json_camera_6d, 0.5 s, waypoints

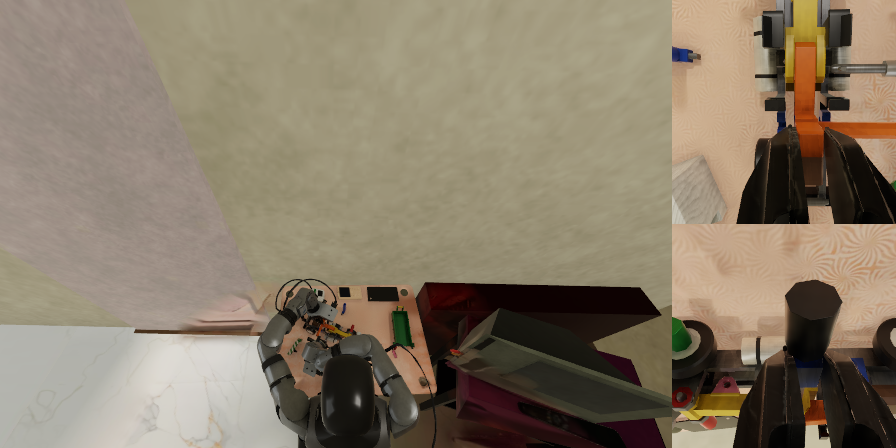R -50 471 1018, 16 31 94, -92 -31 26, 12. L -52 381 1038, 32 71 63, -41 70 -59, 12. Camera 1145, 2 -64 -77
{"right": {"position": [-0.050, 0.471, 1.018], "rotation": [-0.371, 0.900, -0.231, -0.915, -0.311, 0.256], "gripper": 0.012}, "left": {"position": [-0.052, 0.381, 1.038], "rotation": [0.856, 0.071, -0.512, -0.410, 0.698, -0.588], "gripper": 0.012}}

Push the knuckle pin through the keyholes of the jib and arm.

{"right": {"position": [-0.050, 0.471, 1.018], "rotation": [-0.365, 0.903, -0.225, -0.917, -0.306, 0.257], "gripper": 0.000}, "left": {"position": [-0.052, 0.383, 1.041], "rotation": [0.861, 0.059, -0.506, -0.400, 0.693, -0.600], "gripper": 0.000}}
